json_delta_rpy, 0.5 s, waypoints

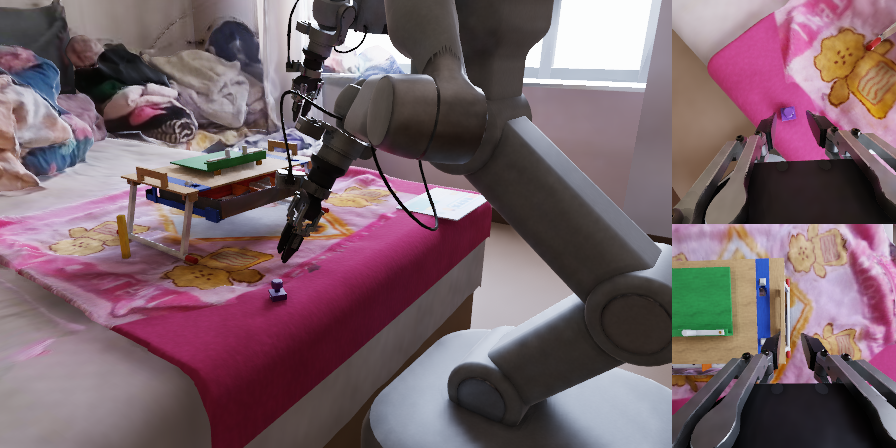R 547 -137 256, 35 0 -94, 0 -100 0, 31. L 190 298 88, 27 39 -88, 81 -58 0, 41. Camera -461 948 466, 59 -73 -33, -78 -63 0

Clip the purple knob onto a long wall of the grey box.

{"right": {"position": {"x": -0.1, "y": 0.2, "z": 0.0}, "grip": 0.32}, "left": {"position": {"x": 5.2, "y": 11.1, "z": -57.6}, "rotation": {"roll": -0.2, "pitch": 0.1, "yaw": 6.2}}}
